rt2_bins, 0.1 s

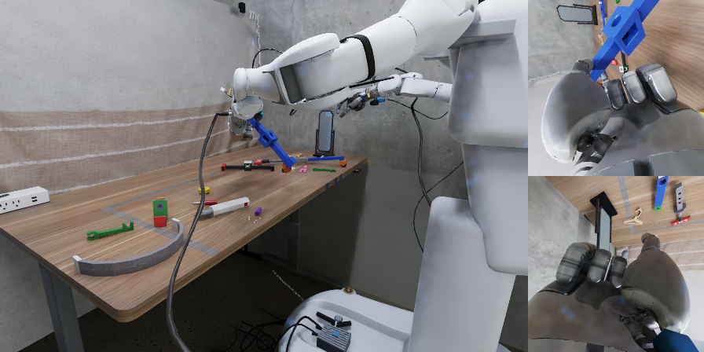R 413 -500 244, 48 7 -88, -57 79 -25, 42, tips -52 -137 235, -49 -187 235, -20 -142 134, 1 -143 131, 21 -149 123. L 563 31 236, -20 -96 -21, 69 1 -72, 17, tips -62 152 217, -63 179 218, -32 149 122, -11 151 120, 9 157 112. Camera -16 916 329, 50 -82 -27, -85 -52 0

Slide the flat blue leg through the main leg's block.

0 127 132 106 136 140 108 135 128 128 128 128 128 128 128 128 128 128 128 128 128 128 128 128 128 128 128 128 128 255 128 128 128 128 128 128 128 128 128 128 128 128 128 128 128
